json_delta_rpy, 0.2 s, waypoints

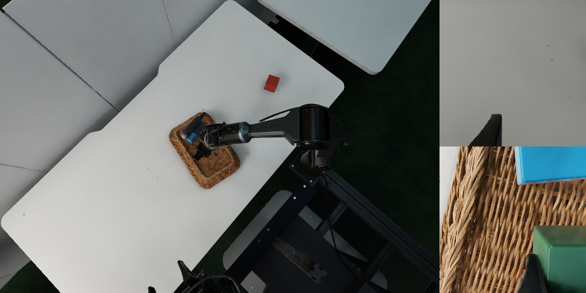R 326 -99 120, 21 1 -98, 2 -100 -1, 49. L 127 275 296, 80 -18 -57, -15 -98 9, 97. Camera 154 29 1018, 14 -16 -98, -75 -66 0

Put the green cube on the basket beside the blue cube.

{"right": {"position": {"x": 6.1, "y": 6.8, "z": 0.9}, "rotation": {"roll": -0.2, "pitch": -0.7, "yaw": 0.2}, "grip": 0.05}, "left": {"position": {"x": 0.0, "y": -0.2, "z": 0.0}, "rotation": {"roll": 0.0, "pitch": 0.0, "yaw": 0.1}, "grip": 1.00}}
